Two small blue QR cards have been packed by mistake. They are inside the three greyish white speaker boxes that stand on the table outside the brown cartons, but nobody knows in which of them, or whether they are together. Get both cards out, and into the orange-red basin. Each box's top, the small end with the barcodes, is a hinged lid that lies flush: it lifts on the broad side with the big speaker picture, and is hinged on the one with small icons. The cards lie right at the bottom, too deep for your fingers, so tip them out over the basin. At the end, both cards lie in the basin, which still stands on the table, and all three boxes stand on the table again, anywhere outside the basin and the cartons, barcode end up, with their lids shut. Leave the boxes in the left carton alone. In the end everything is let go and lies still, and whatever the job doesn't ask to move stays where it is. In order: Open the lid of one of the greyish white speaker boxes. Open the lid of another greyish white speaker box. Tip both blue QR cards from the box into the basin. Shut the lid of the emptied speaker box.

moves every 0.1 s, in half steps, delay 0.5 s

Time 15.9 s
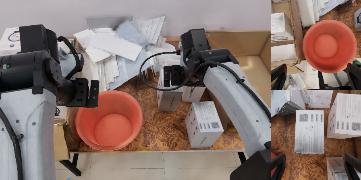C552 R541624359499586552600500502097 L460603324501589546600499499098

R487508525
R490508523
R492504521
R494500515
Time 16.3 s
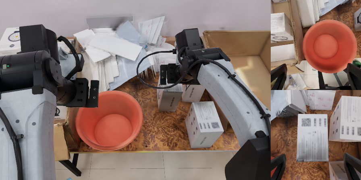C552 R539626363500585552600500501097 L460603324501589546600499499098

R495498513
R495500512
R495500512
R497502510
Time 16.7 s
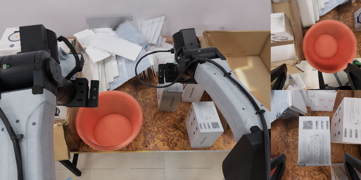C552 R538627365500585552600500501097 L460603324501589546600499499098

R499502506
hold
hold
hold
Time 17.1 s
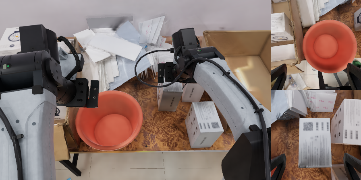C552 R537627366500585553600500500097 L460603324501589546600499499098

hold
hold
R500520498498500502500
R500536498498502504500
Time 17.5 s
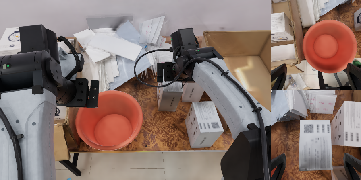C552 R537627367500584554600499500097 L460603324501589546600499499098

R500548498497502506500
R501552494497502508500
R500534496499502506500
R500526498499500506500
R500520500501500506500
R500524496499500506500
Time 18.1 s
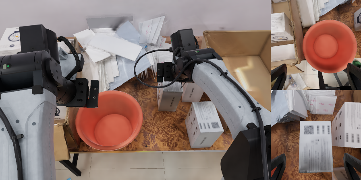C552 R537630367501584554600500500097 L460603324501589546600499499098

R501528494497500506500
R501526494497500506500
R501526494497500508500
R501524492497498506500
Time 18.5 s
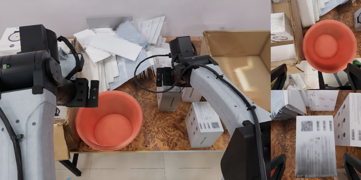C552 R537634367500584555600500499097 L460603324501589546600499499098

R501520492497498506500
R503514492
R503510494
R505510492
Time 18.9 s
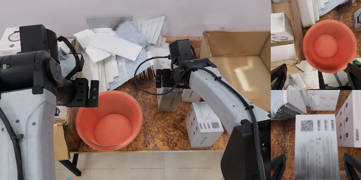C552 R537637367500584555600501499097 L460603324501589546600499499098

R505512490
R505510492
R503502494
R500496498
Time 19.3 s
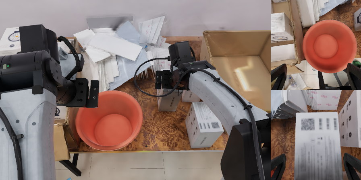C552 R536638367498584555600502499097 L460603324501589546600499499098

R498496498
R500496498
R500496498
R500494500
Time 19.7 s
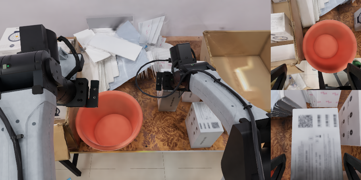C552 R537640367497584553600504499097 L460603324501589546600499499098

R500494500
R500494500
R500494500
R500494500
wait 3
R500500500500500500479
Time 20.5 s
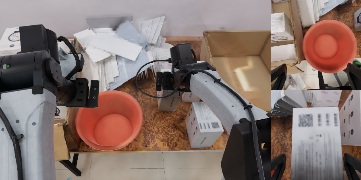C552 R537640366497584554600504499097 L460603324501589546600499499098

R498500500500500500479
R496496500499500510488
R492494499500498520500
R490490499501498532500
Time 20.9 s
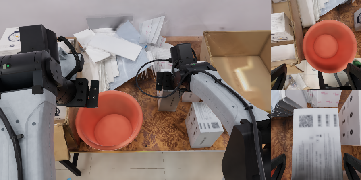C552 R537640366497584554600504499097 L460603324501589546600499499098

R488486499500496538500
R486484501502496542500
R488484501502498542500
R490484501502498540500
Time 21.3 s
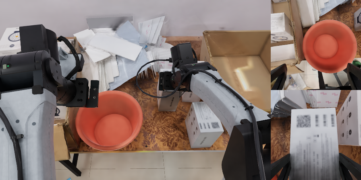C552 R537639366496584554600506499078 L460603324501589546600499499098

R490484501502498540500
R492488501503500532500
R494490501501500526500
R494492501500500518500
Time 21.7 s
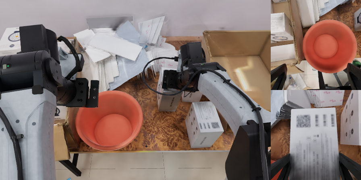C552 R538638366484583553598520499079 L460603324501589546600499499098

R496496502501500512500
R492496501501500510519
R490496501501500508519
R490502501500500500512
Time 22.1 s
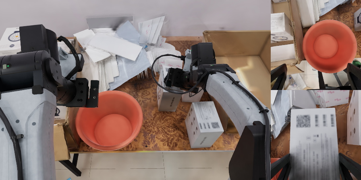C552 R538637366470579554593536499079 L460603324501589546600499499098

R492508501499500490500
R494512501500502480500
R492516501499500470500
R496516502498500464500
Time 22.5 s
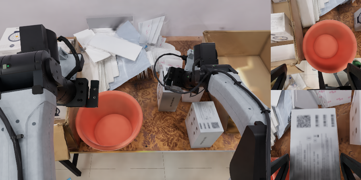C552 R538636366468578554592539499091 L460603324501589546600499499098

R504516500498502458500
R512512503498502458500
R513508505497502455500
R517504506496502459495
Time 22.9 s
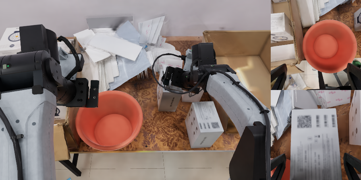C552 R537637366472579555594534499097 L460603324501589546600499499098

R519506506496502461495
R518514504493502471500
R514518501492502479500
R510520503493502487500
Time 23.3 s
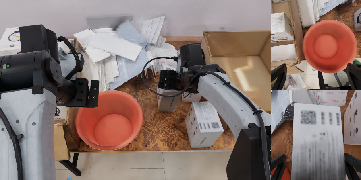C552 R536637366484582555598519499097 L460603324501589546600499499098

R506520503493500489500
R502518502495500491500
R500518502495500493500
R500516502494500495500
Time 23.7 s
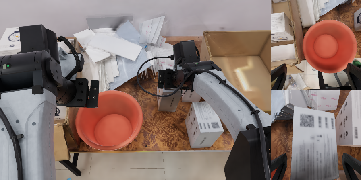C552 R538635366497583556600505499093 L460603324501589546600499499098

R500508502
hold
hold
hold
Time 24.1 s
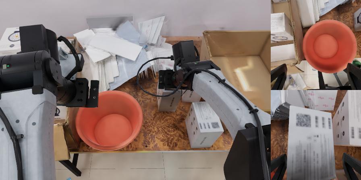C552 R539636366500583555600501499093 L460603324501589546600499499098

hold
hold
R508488499500500484500
R517478496499500468500
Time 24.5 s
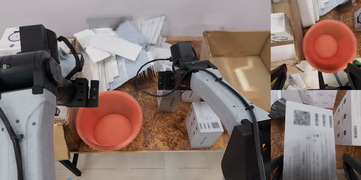C552 R539638366501584554600499498093 L460603324501589546600499499098

R516470498504498466487
R521472494505500472487
R529472493506502479479
R533462493508502485485
R543448495513500487475
R555436494517500490483
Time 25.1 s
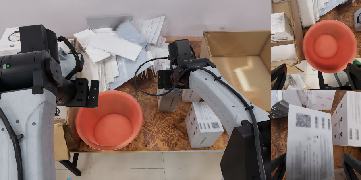C552 R539635367507583555600492499090 L460603324501589546600499499098

R555440494517500490477
R553454496515502492485
R541476496511502493492
R533490495507500493500
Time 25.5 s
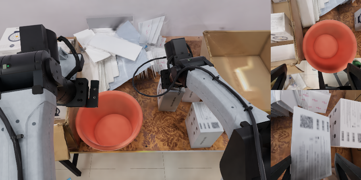C552 R540633367514582556598482501063 L460603324501589546600499499098

R531492495507502495500
R531486495509502495500
R530480497510502497500
R526480497510502497500
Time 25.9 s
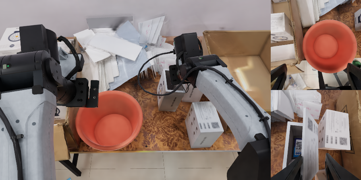C552 R546625367516577562598478501036 L460603324501589546600499499098

R520484498508502499500
R514486498508502499500
R512488497508502501500
R512488497508502501500
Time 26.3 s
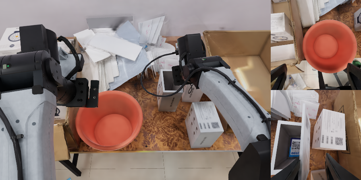C552 R549625366518576562597476502036 L460603324501589546600499499098

R512488497508504501500
R510490497506502501500
R506492499
R504498500
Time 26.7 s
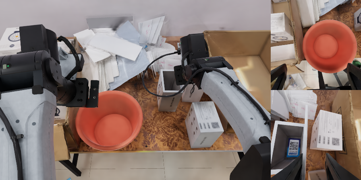C552 R550625366519576563597475502036 L460603324501589546600499499098

hold
hold
hold
hold
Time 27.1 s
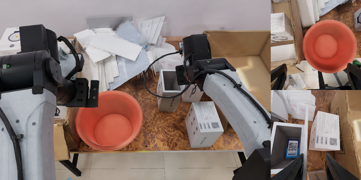C552 R552623366519574565597475500036 L460603324501589546600499499098

R490460501495500513500
R480418502491500525500
R451420511492500533500
R424464514490500535500
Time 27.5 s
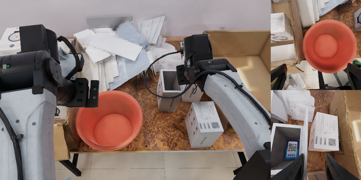C552 R552623366519573565597475500036 L460603324501589546600499499098

R407528504480498534500
R404574510475496527505
R412582519482498520505
R423576526490500517500
R439560524495502513500
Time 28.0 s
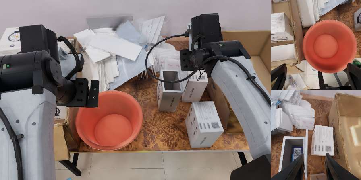C552 R550607369514571569599483498036 L460603324501589546600499499098

R455570523495502510500
R467578523497502508500
R470592521497502506500
R469598523
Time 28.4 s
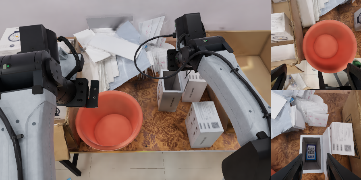C552 R538614371504577564600494501040 L460603324501589546600499499098

R471600523
R477598524
R484600522
R484570520
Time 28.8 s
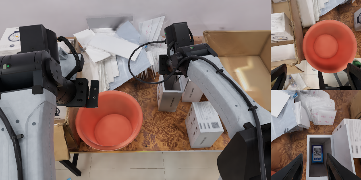C552 R533625373502578563600497500040 L460603324501589546600499499098

R484552516
R484538514
R487532511502500502490
R487530507498500502490
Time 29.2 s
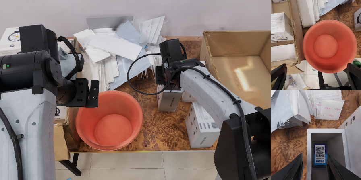C552 R531638374502579561600498500040 L460603324501589546600499499098

R487526505496500502494
R490526503
R490526501
R490526501
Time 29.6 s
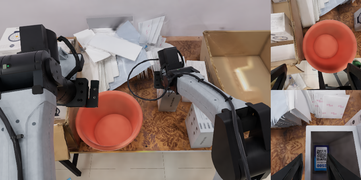C552 R531645376501577563600498500037 L460603324501589546600499499098

R490522499494500499468
R490512499498500500468
R496500500500500500488
R504502498498500500495
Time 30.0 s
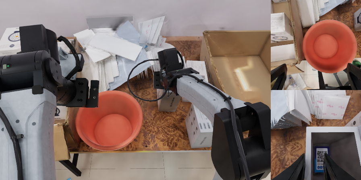C552 R531645376501577564600499500032 L460603324501589546600499499098

R504500500498500500495
R504502500498500500495
R504480498
R502458498
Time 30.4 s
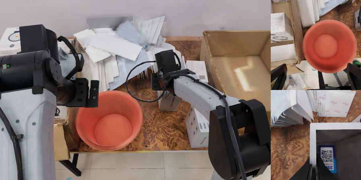C552 R529648376500578563600499500005 L460603324501589546600499499098

R500412498
R498364504
R497332512510500501495
R499320512514500503495
R502374502510500501495
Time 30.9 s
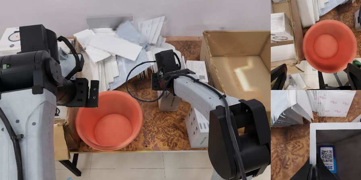C552 R529648376501579562600499500005 L460603324501589546600499499098

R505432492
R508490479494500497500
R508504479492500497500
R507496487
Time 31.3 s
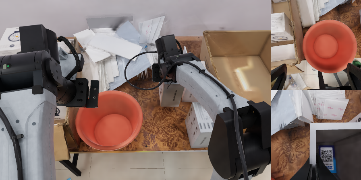C552 R528633377501580560600499500005 L460603324501589546600499499098

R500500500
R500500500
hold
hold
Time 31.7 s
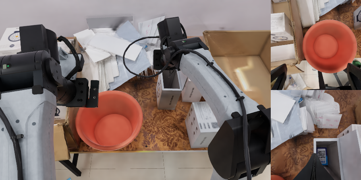C552 R528621378500578563600499500000 L460603324501589546600499499098

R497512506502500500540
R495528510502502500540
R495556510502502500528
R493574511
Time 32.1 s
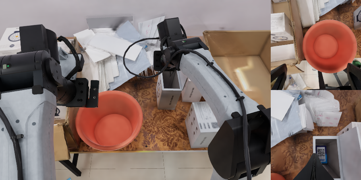C552 R528622377501579562600499500000 L460603324501589546600499499098

R493560511506500503500
R490554519510500503500
R489554525513500505500
R489570525512500503500
R490552521510500503500
